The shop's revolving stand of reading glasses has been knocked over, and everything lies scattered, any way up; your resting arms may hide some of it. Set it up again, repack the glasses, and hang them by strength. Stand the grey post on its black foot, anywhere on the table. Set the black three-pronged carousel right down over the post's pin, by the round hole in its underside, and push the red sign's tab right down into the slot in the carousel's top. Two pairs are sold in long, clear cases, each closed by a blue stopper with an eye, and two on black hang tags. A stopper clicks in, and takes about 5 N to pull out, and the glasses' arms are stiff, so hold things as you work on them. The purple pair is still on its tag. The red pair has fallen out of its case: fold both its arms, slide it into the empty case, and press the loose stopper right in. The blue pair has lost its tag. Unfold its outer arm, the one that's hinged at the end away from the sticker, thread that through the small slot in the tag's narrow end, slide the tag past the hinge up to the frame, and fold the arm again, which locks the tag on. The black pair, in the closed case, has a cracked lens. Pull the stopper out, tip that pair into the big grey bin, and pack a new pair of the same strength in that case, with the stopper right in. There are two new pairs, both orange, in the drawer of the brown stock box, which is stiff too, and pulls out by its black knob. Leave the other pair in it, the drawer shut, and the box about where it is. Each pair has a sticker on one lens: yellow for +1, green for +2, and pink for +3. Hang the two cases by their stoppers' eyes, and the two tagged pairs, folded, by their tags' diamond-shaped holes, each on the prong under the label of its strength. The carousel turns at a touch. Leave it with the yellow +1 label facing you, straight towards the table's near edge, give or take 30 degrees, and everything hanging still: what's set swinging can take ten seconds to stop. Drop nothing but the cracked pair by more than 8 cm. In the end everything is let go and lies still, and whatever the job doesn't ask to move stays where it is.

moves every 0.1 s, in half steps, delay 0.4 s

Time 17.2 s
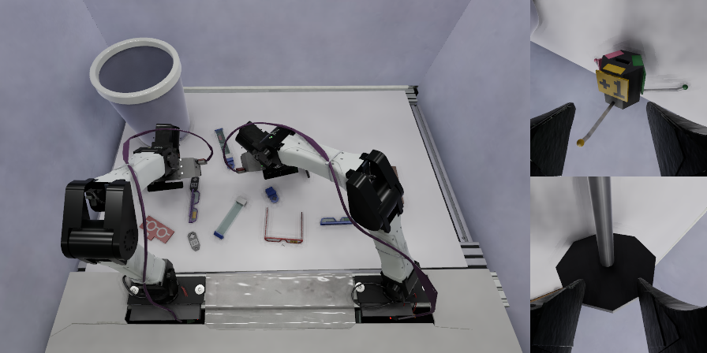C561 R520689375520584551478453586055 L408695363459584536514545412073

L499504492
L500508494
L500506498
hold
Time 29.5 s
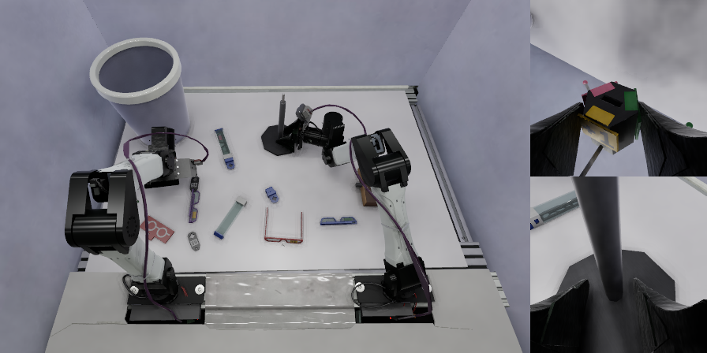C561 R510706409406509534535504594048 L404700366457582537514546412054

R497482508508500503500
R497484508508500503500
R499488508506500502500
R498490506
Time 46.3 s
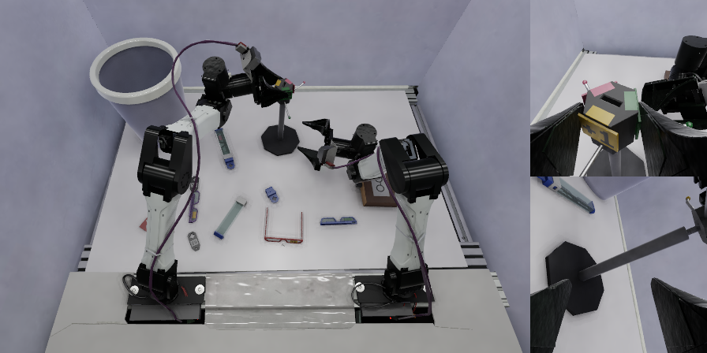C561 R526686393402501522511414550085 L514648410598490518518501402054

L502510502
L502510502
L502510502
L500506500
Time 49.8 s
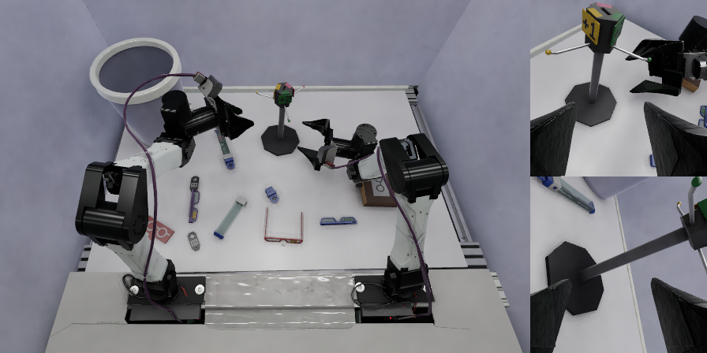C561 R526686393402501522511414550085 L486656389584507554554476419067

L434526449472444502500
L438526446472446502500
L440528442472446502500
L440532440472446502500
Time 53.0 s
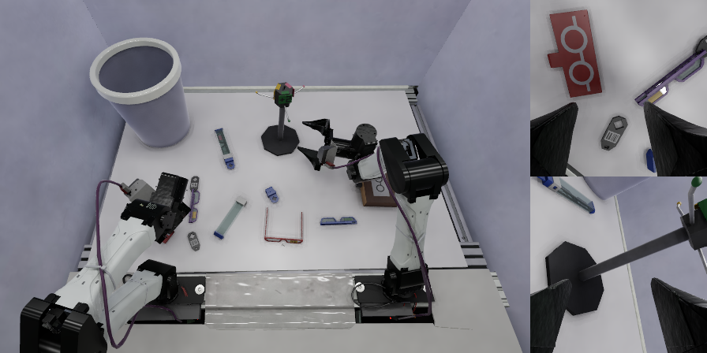C561 R526686393402501522511414550085 L428698324459583537559493581067

L472502478495486508500
L477498482495488508500
L479498485497490508500
L483496487497494508500
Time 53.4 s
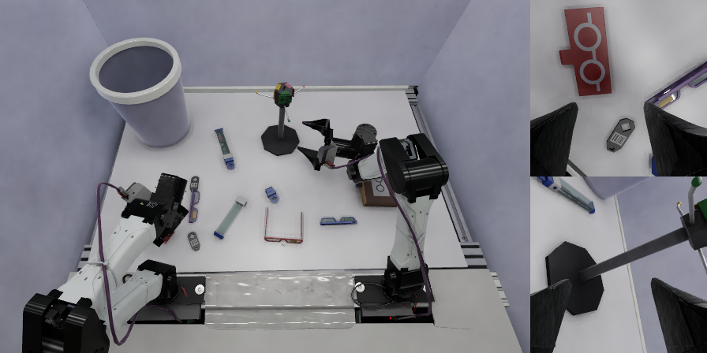C561 R526686393402501522511414550085 L427699322457584533555496583067

L483496487499494508500
L483496487499494508500
L485496489499494508500
L487496493500494506500
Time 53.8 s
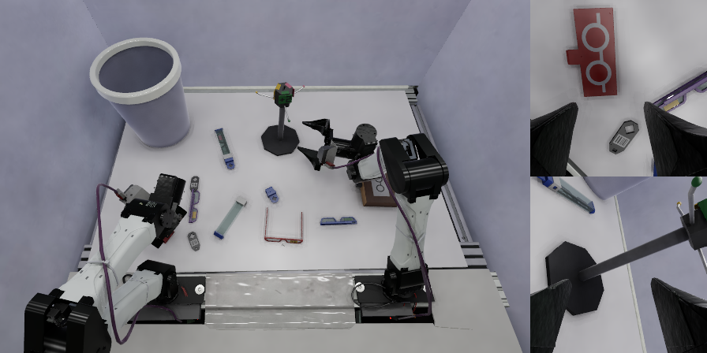C561 R526686393402501522511414550085 L425700321455584530553498585067

L492496497
L496498498
hold
hold
hold
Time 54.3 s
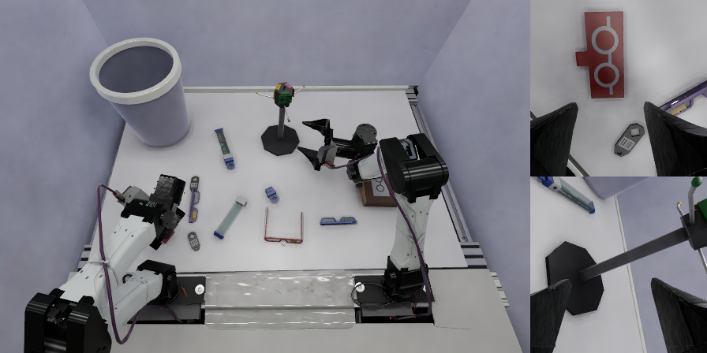C561 R526686393402501522511414550085 L424700320452583528551500586067

hold
L502518498
L502532496
L502536496
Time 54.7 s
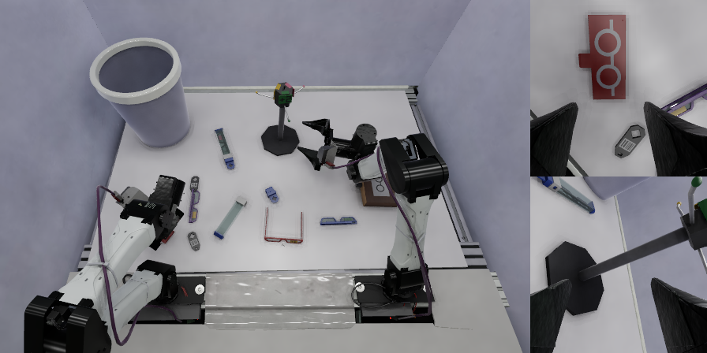C561 R526686393402501522511414550085 L423699319451583528550500587067

L504532506
L505524516506500500500
L505522518506500500500
L505518518506500500500
L505516518508500499500
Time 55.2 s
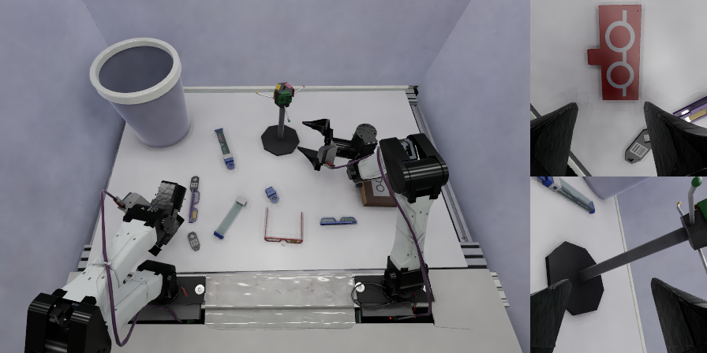C561 R526686393402501522511414550085 L423705316451583525550504587067

L505516518508502499500
L505518518506502500500
L505516516506502498500
L505510518506502498500
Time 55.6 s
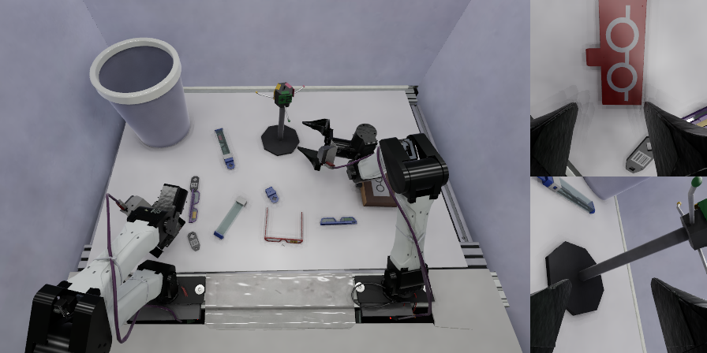C561 R526686393402501522511414550085 L422708316450583524549504587067

L505504516506502498500
L507502514504504500500
L507502512
L507502510
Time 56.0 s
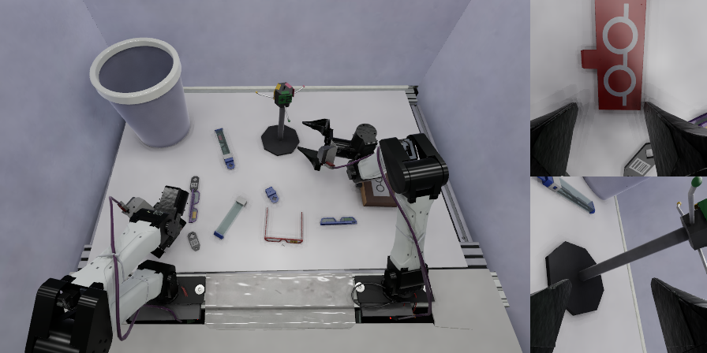C561 R526686393402501522511414550085 L422710316450583525549503587067

L505502508
L504502506
L504502504
L504502502
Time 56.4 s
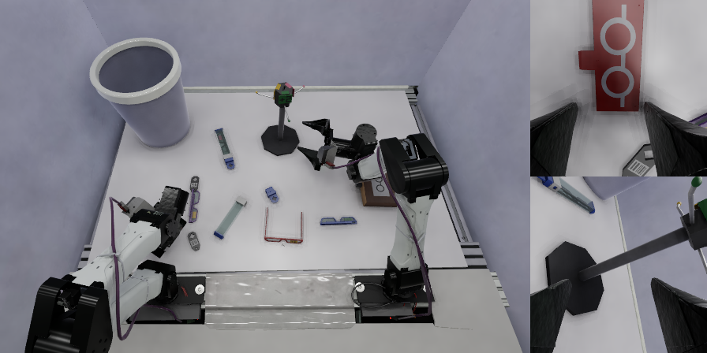C561 R526686393402501522511414550085 L422710317450583526549502587067

hold
L502502500500500498460
L502502500500500498460
L502502500500500498460
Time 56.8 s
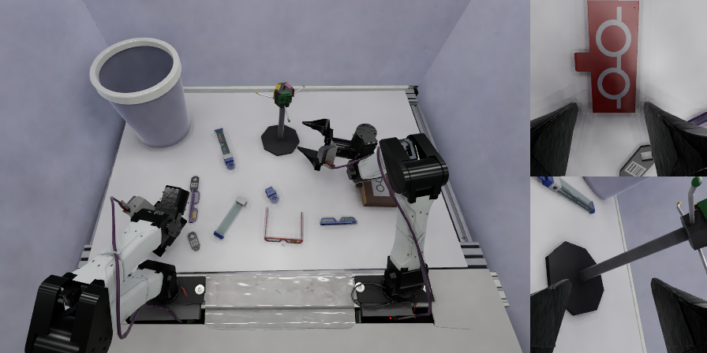C561 R526686393402501522511414550085 L423710318450582527549501587067

L502500498500500498460
L502500498500500498460
L502500498500500498460
hold
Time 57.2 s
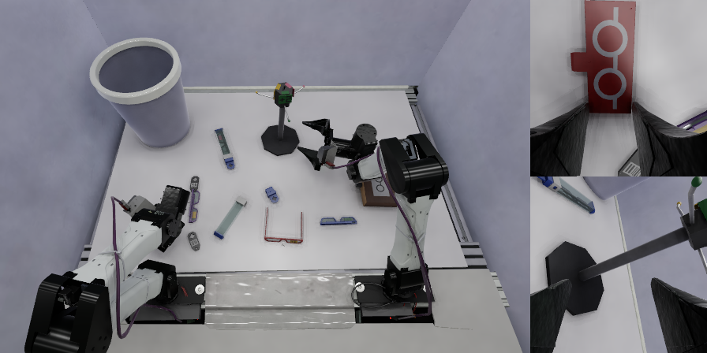C561 R526686393402501522511414550085 L423710318450582528549501587043

hold
hold
hold
hold
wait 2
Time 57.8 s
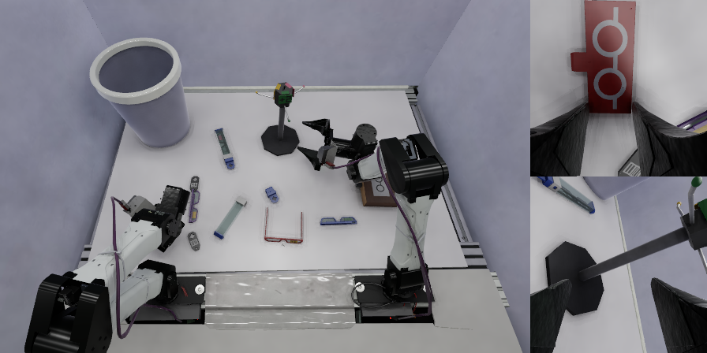C561 R526686393402501522511414550085 L423711318450582528549501587043

hold
L502474500
L504446502
L524428528505500486490
L543414561516500473490
L562416584523502462490
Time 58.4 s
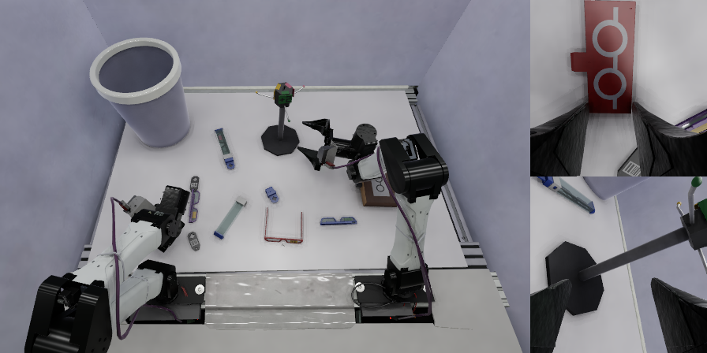C561 R526686393402501522511414550085 L423710318450582528549500587043

L573420589525504456490
L575418593525504454490
L579412599527504452490
L579402601530504450490
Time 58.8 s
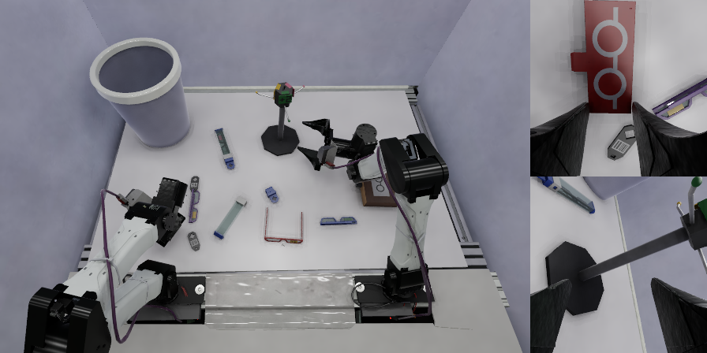C561 R526686393402501522511414550085 L427702322458585531551493586043

L581392600532506450490
L582380602534508449490
L582372606538510449490
L560400584531508462490
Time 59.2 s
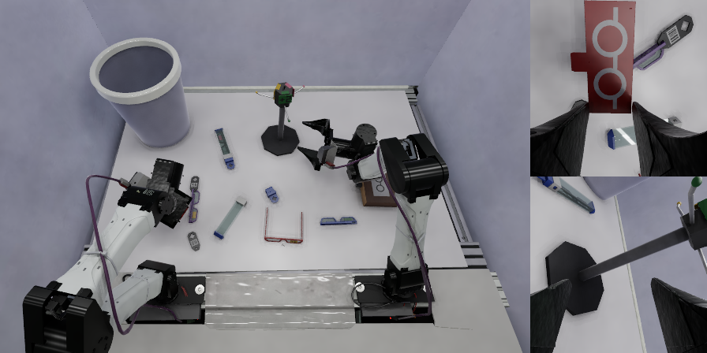C561 R526686393402501522511414550085 L439691334481589541550473582043

L558394580531508462490
L560382578531510460490
L566356587537514455490
L552378574534510465490
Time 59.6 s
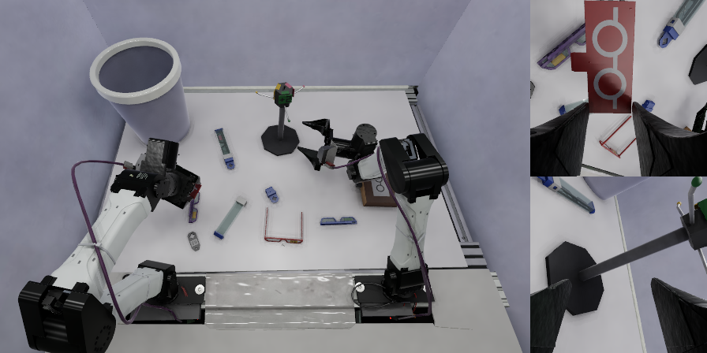C561 R526686393402501522511414550085 L450678345503586551545453576043

L553374570535514463490
L557376572535516463490
L566360587539520457490
L552380578536516467490
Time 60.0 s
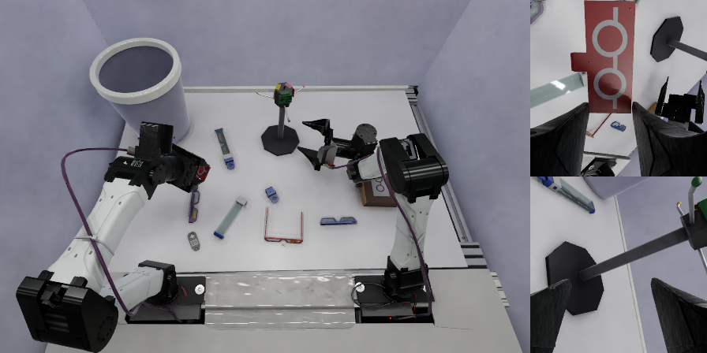C561 R526686393402501522511414550085 L457667351518580557541441570043

L559384590538518465490
L563388598538520465490
L570390609539522463490
L572392611542524465490
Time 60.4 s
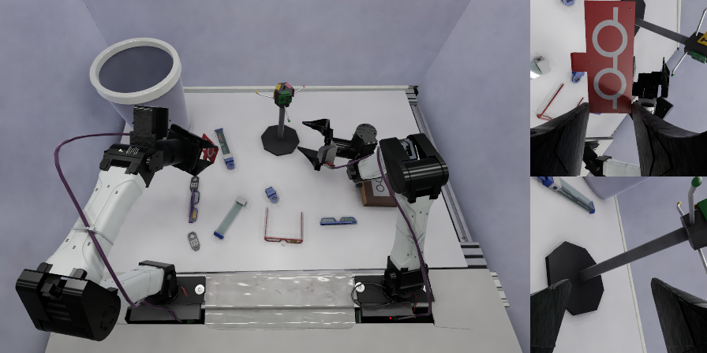C561 R526686393402501522511414550085 L466653360537569562534428560043

L569396601542524467490
L571396595542526467490
L575396593544528465490
L574402581542528467490
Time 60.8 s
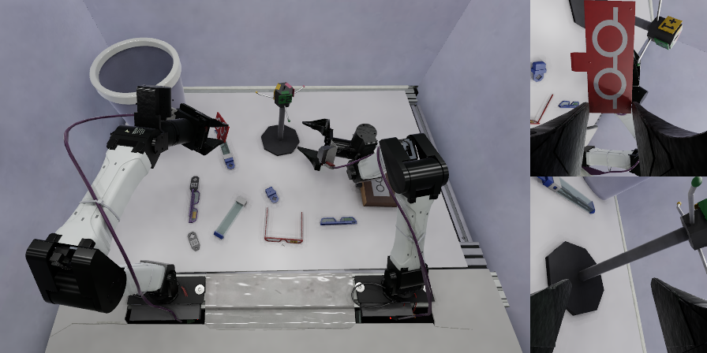C561 R526686393402501522511414550085 L473647371551559563529420552043

L578410577542532467490
L580410574544534467490
L569414561542530471490
L570422557544534471490
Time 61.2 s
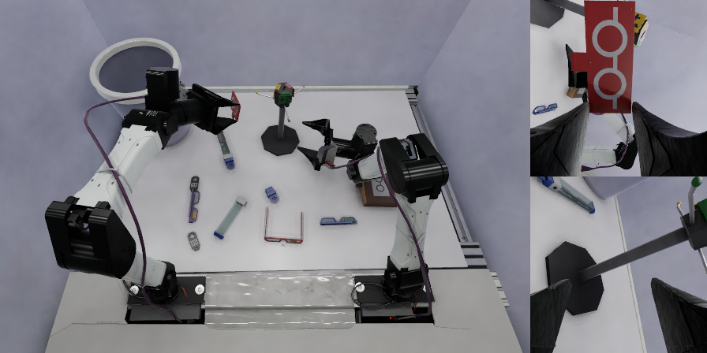C561 R526686393402501522511414550085 L480642382562548562523413544043

L572426551544538471490
L561426542540532475490
L559440534540534475490
L554448522538532477490
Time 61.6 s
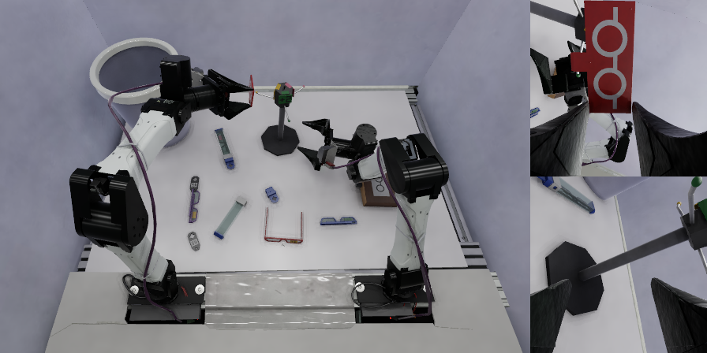C561 R526686393402501522511414550085 L490640393576533556516407533043

L552446522540532477490
L543448517535526483490
L537454509533524486490
L530454504531520486490
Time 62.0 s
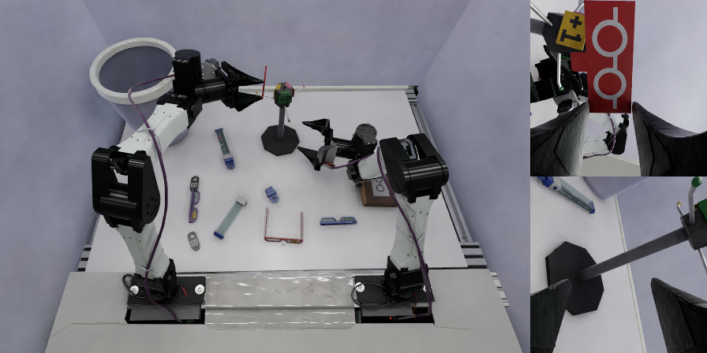C561 R526686393402501522511414550085 L497639399585522548511404524043

L528456504531520486490
L529464506529518488490
L529468506527518490490
L528470504525516490490
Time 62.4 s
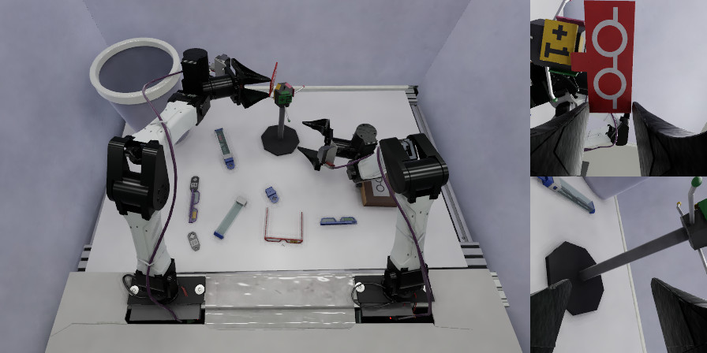C561 R526686393402501522511414550085 L502639402591513539507401516043

L528474502525516490490
L524474502521514490490
L520472501520510493490
L516470501518508495490
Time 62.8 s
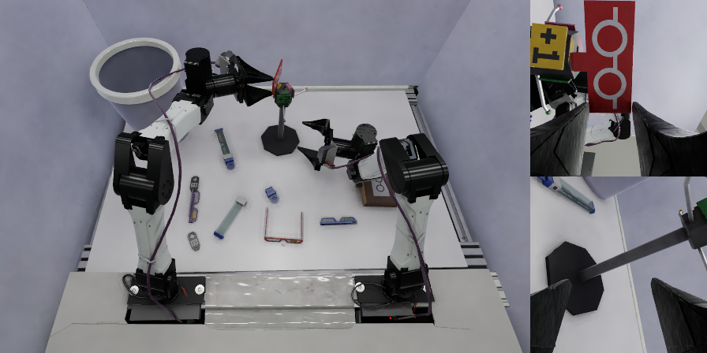C561 R526686393402501522511414550085 L504640403594507534504401510043

L514470499516506495490
L514470501516504495490
L512472503516504495490
L510472503514502497490
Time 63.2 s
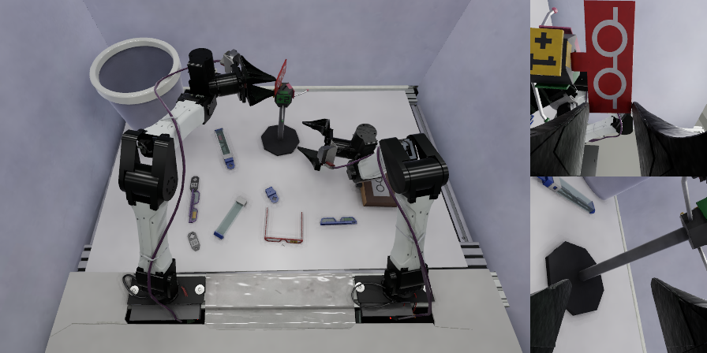C561 R526686393402501522511414550085 L506640403595505530503400507043

L506478502512502497490
L502488500506500498490
hold
hold
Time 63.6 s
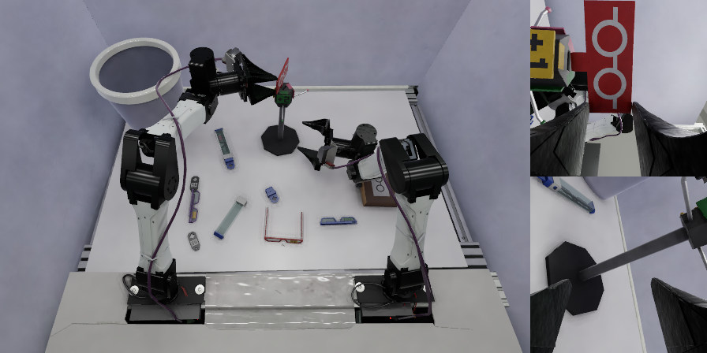C561 R526686393402501522511414550085 L507638403596503529502400504043

L498506502
L498508500
L498508500
L498508500
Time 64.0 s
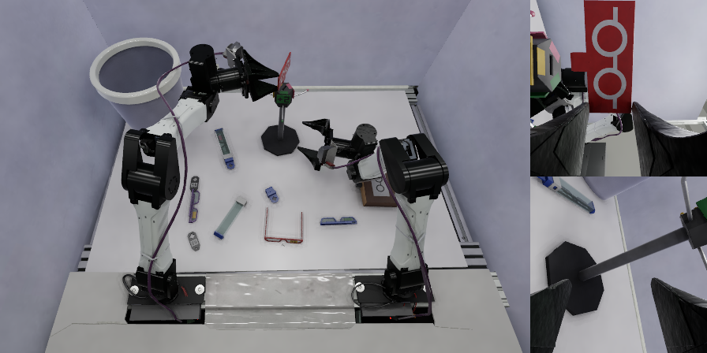C561 R526686393402501522511414550085 L508635403596500528500400499043

L498508500
L498508500
L498508500
L498508500
L498512502496512502490
L496516502496524502490
L496516502496526502490
L494512502496532502490
L492506497496536502490
L488494497500534500490
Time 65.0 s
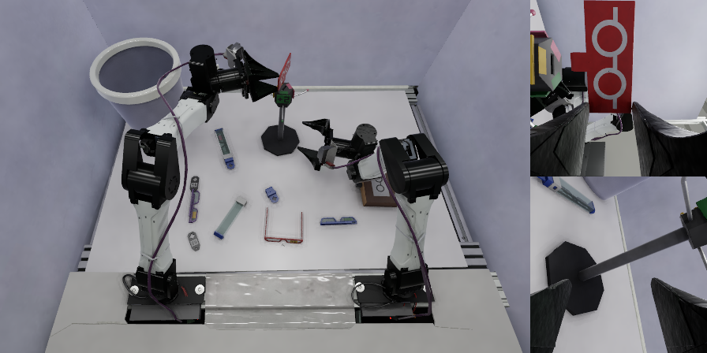C561 R526686393402501522511414550085 L508637403597501525500400501043

L486496495500524502490
L485498493500514502490
L486494495500506502490
L488494499
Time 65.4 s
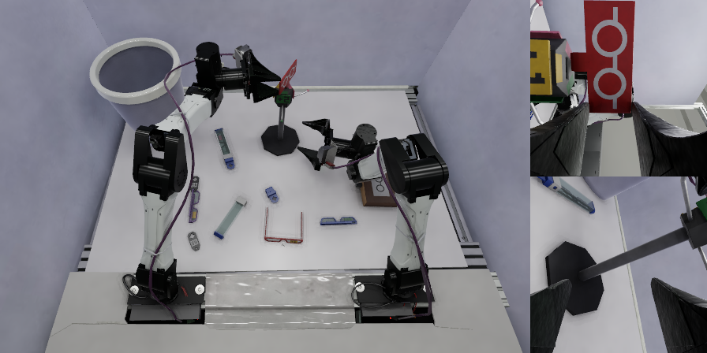C561 R526686393402501522511414550085 L509640403599501512501400503043

L488494501
L488494501
L492494503
L496496502
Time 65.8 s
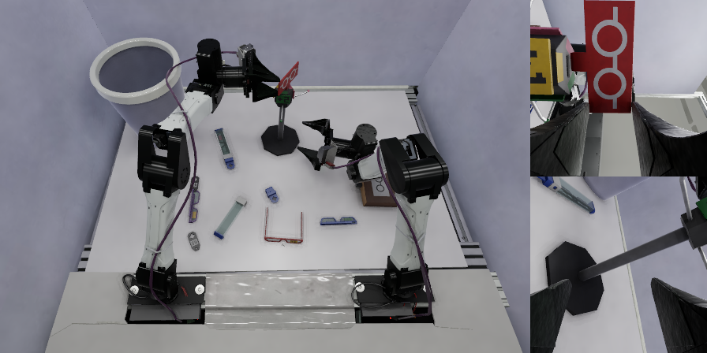C561 R526686393402501522511414550085 L509640403600502505501400503043

L502494502
L504496500
L504498500
hold
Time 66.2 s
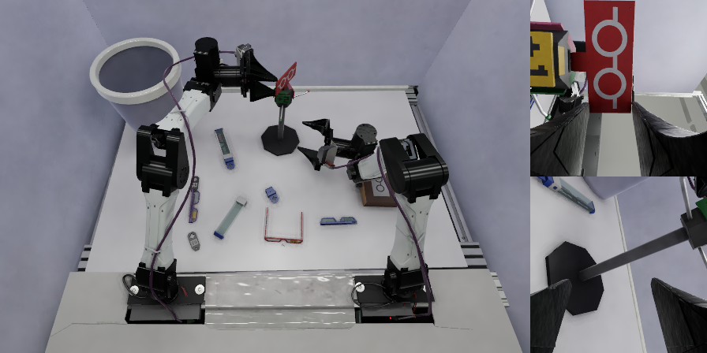C561 R526686393402501522511414550085 L507640403600502504502400504043

hold
L502500502
L500502504
L500502504
